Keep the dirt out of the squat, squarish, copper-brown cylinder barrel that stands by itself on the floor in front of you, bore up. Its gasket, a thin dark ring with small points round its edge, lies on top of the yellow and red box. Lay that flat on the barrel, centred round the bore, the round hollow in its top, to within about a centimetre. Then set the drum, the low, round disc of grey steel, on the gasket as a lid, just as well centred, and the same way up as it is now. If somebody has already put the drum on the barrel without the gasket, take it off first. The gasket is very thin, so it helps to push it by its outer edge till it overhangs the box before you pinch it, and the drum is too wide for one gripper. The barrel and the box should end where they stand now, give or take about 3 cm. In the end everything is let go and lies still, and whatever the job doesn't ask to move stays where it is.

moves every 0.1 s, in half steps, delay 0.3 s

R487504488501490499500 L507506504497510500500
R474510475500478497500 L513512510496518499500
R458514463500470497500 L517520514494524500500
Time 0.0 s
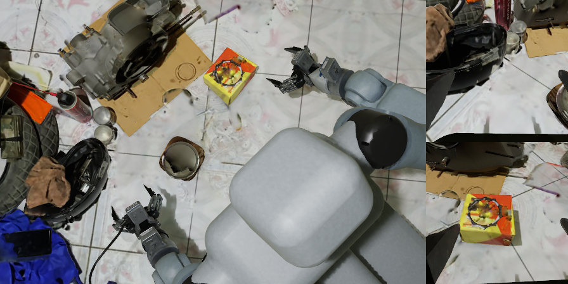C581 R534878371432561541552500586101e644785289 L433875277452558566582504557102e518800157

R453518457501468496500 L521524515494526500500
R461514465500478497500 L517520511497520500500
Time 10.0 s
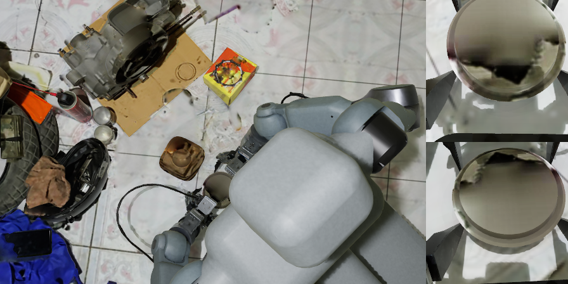C581 R502933288460576449422500562095e604822323 L495933278540576551579499439099e472818171

R497498494497500503514 L503498506504500499514
R497500497499500501507 L500500503
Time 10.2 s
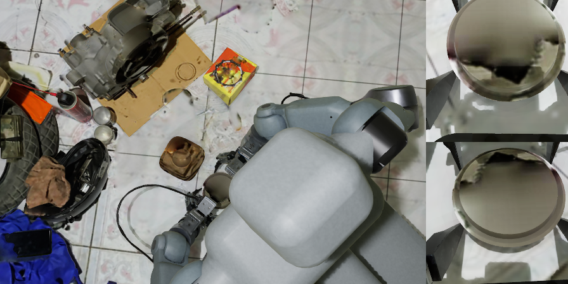C581 R502934288460576449422500562095e604822323 L495934278541576551579499438099e472818171

R503500503499500501505 L496502496
R509504511 L490504487
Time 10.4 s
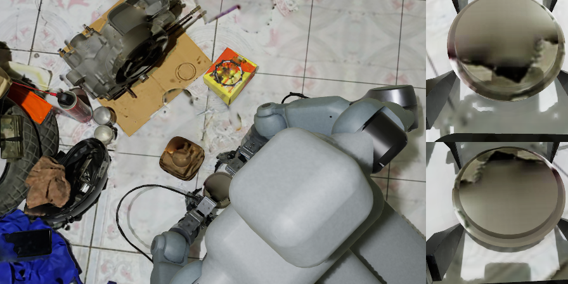C581 R502934288459575448421500562095e604822323 L495934279541575552578500438099e472818171

R513488518 L486488483
R516472521 L481472482
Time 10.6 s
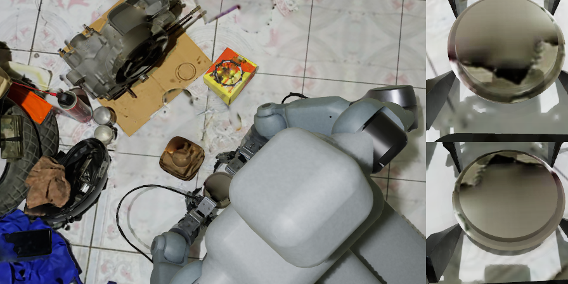C581 R501934288459574448421500562099e604822323 L495934279542574552578500438100e472818171

R510444518 L488444486
R507424513 L491422489
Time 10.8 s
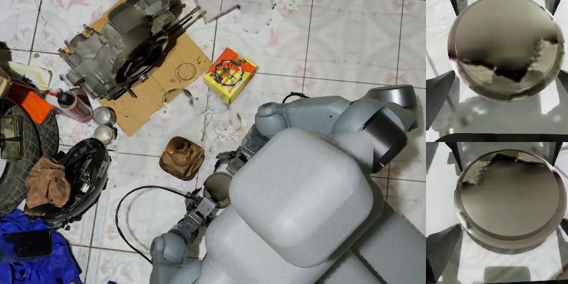C581 R502934288459574447421500562100e604822323 L494934278542574553578500438101e471818171

R500446506 L496446496
R496480501 L499480501
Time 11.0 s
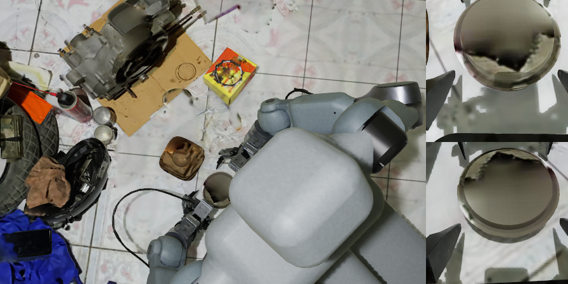C581 R504930291459574447421500562100e607819325 L493930276541574553579500438101e470815168

R500498497 L503498497
hold
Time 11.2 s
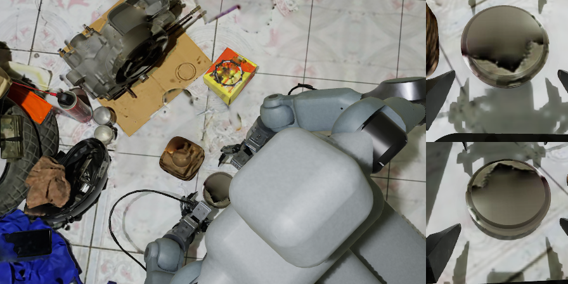C581 R505924292459575448421500562100e610817327 L492924275541574553579500438101e469812165

hold
hold
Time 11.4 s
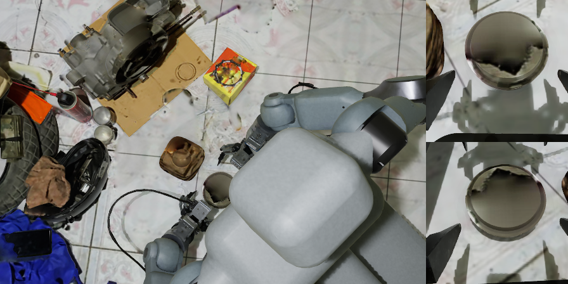C581 R504922292458574448421500562100e611816327 L492922275541574553579501438101e468811164

hold
R499482513500508497500
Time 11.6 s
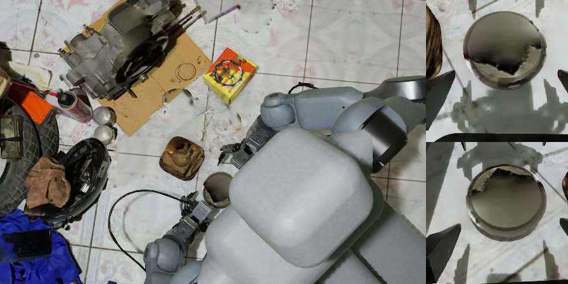C581 R504922292458574448421500562100e611816327 L492922275541574553579500438101e468811164

R499464527501516496500
R497444555504522496500
R496432571506526494500
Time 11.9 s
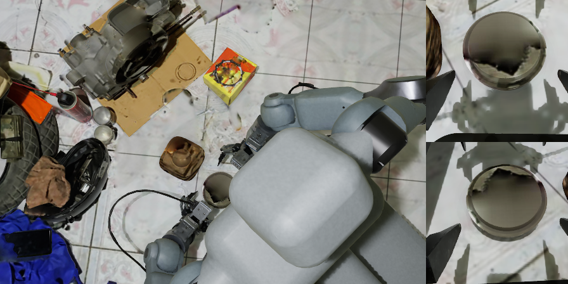C581 R505922292458574448422500563100e612816327 L492922275541574553579500438101e468811164

R494448578504524496500
R494468572503518497500
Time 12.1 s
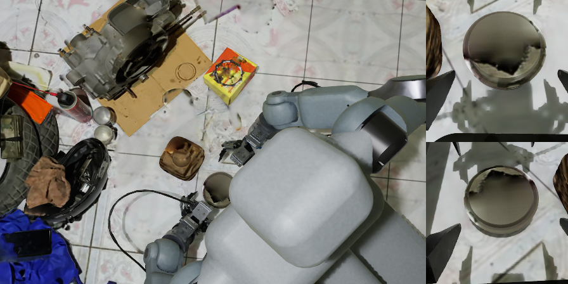C581 R505918296457576451427502568100e614813327 L492922275541574553579500438101e468811164

R497482569504518496500
R498486571504518496500
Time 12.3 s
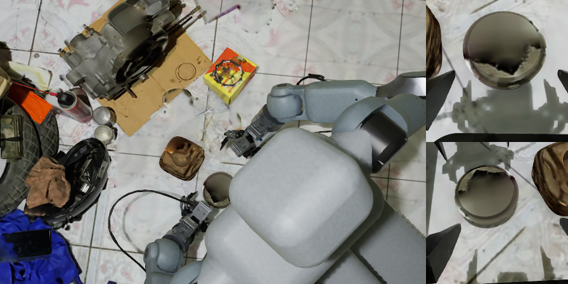C581 R505912303454578457433502575100e618810328 L492922275541574553579500438101e468811164

R500492572503518497500
R500496575504518496500
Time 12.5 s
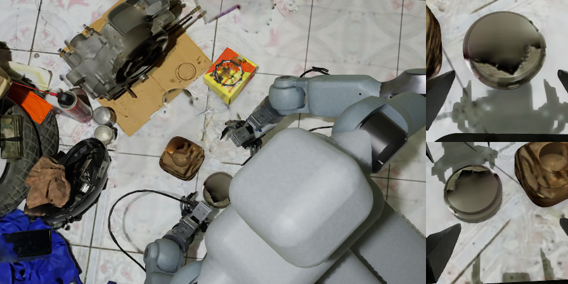C581 R504909311453579460439503579100e619808329 L492922275541574553579500438101e468811164

R501500576504520493500
R499500576503520494500
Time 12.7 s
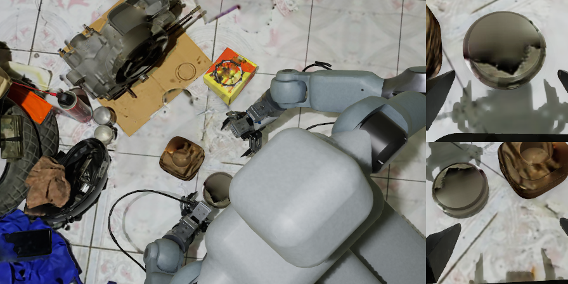C581 R504908317451580464444503583100e620807330 L492922275541574553579500438101e468811164

R499500576504518496500
R500502578504520496500
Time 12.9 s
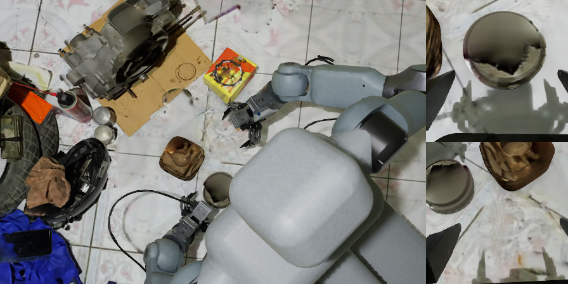C581 R504908324451581468450503586100e620806330 L492922275541574553579500438101e468811164

R499502579504520496500
R499502579504518496500
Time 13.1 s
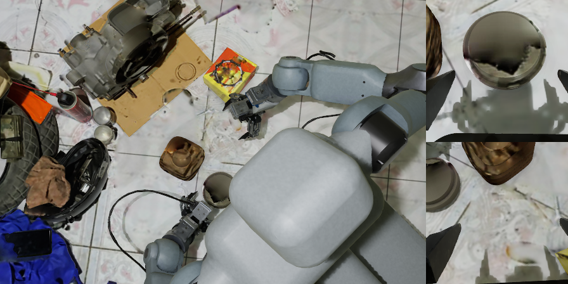C581 R504907330450582471454504589100e620806330 L492922275541574553579500438101e468811164

R497502578504520496500
R497504578503520494500
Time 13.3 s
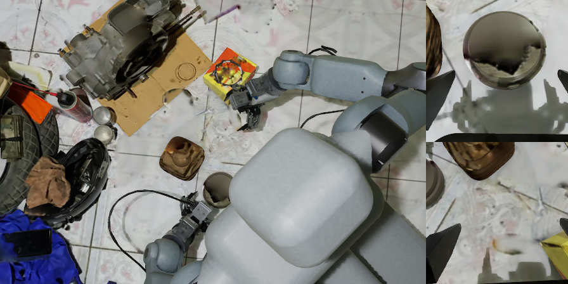C581 R504908339450583477462503593100e620807331 L492922275541574553579500438101e468811164

R498504574501518496500
R497506572503518497500
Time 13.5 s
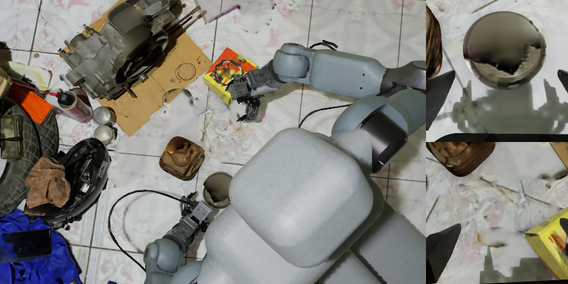C581 R504908347450585481468502595100e619807331 L492922275541574553579500438101e468811164

R498510562503518497500
R498508551503514497500
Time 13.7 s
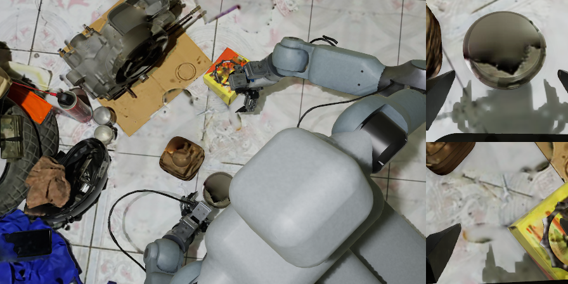C581 R504908354451586485475502597100e618808332 L492922275541574553579500438101e468811164

R499506544503510497500
R498504537501508499500
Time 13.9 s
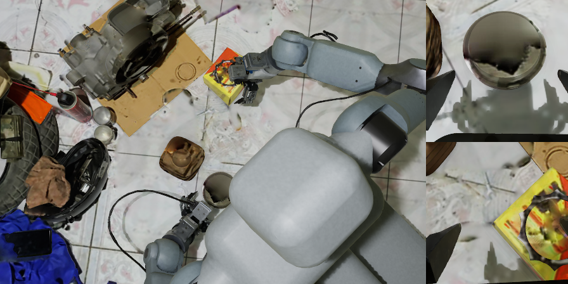C581 R504909361451586489481502598100e616809332 L492922275541574553579500438101e468811164

R498504528501508499500
R498504523501508499500
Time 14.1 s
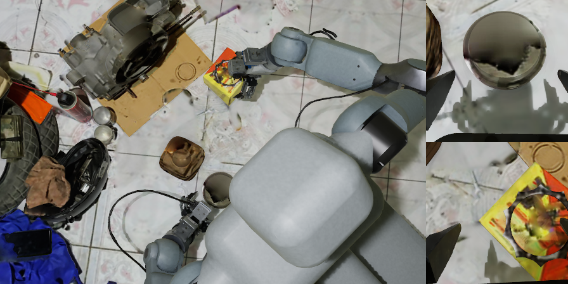C581 R504910365452587492485501599100e615810332 L492922275541574553579500438101e468811164

R499504518501508499500
R499504518501506499500
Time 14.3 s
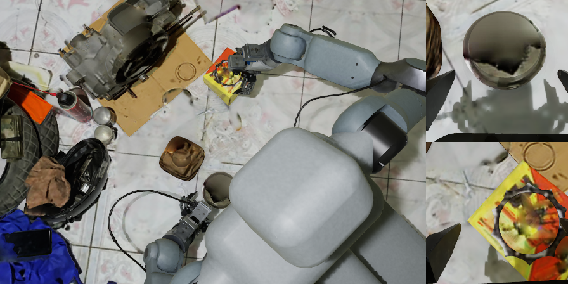C581 R504911369452587494488501599100e614811333 L492922275541574553579500438101e468811164

R497504517500506500500
R497504517
